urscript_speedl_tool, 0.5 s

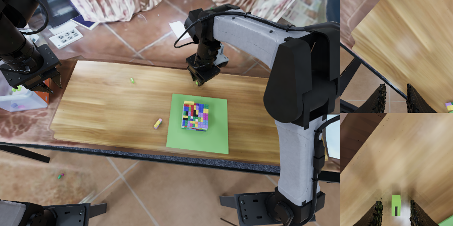R 119 534 371, 0 100 -1, 59 -1 -80, 29. L -284 389 245, -1 100 0, 75 1 66, 23. Camera 550, 3 91 41, 100 -3 0

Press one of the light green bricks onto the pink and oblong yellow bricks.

speedl(in_tool([0.000, 0.000, 0.000, 0.00, 0.00, 0.00]), a=5) # right
rq_move(255) # right
speedl(in_tool([0.000, 0.000, 0.000, 0.00, 0.00, 0.00]), a=5) # left
rq_move(191) # left
